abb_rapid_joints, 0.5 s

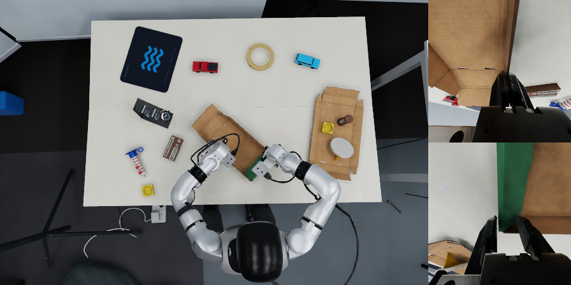R joints -93 -52 96 0 7 10 66, 281 -106 48, -3 -1 -100, 70 71 -3, 33. L joints -70 40 -60 12 39 4 -84, 341 118 41, 21 17 -96, -71 70 -3, 2. Camera 224 109 1222, 11 0 -99, -4 -100 0
T_ROB_R: MoveAbsJ [-93.0,-51.9,96.0,-0.1,6.9,9.6,65.5], vmax, fine, tool0;
T_ROB_R: g_MoveTo 32.7;
T_ROB_L: MoveAbsJ [-69.6,39.5,-59.6,12.1,39.2,4.3,-84.1], vmax, fine, tool0;
T_ROB_L: g_MoveTo 2.5;

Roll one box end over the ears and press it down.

T_ROB_R: MoveAbsJ [-91.3,-51.0,97.2,0.0,5.7,10.5,63.3], vmax, fine, tool0;
T_ROB_R: g_MoveTo 21.0;
T_ROB_L: MoveAbsJ [-69.6,39.5,-59.6,12.1,39.2,4.5,-84.2], vmax, fine, tool0;
T_ROB_L: g_MoveTo 0.0;
